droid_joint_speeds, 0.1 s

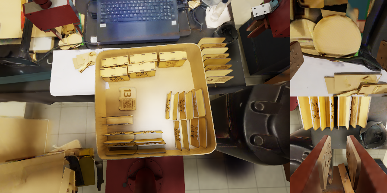R joints 39 61 6 -73 92 99 -47, 628 -318 206, -1 0 -100, 100 2 -1, 15. L joints -24 81 -12 -46 -76 90 -52, 733 306 55, 0 0 -100, 27 -96 0, 74. Base. Head 0 78. Camera 358 1 558, 21 0 -98, -1 -100 0

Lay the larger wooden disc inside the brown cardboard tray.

[0.00, 0.00, 0.00, 0.00, 0.00, 0.00, 0.00, 0.82, 0.05, 0.00, 0.00, -0.03, 0.02, -0.04, 0.00, 0.00, 0.000, 0.000, 0.00, 0.00, 0.00]
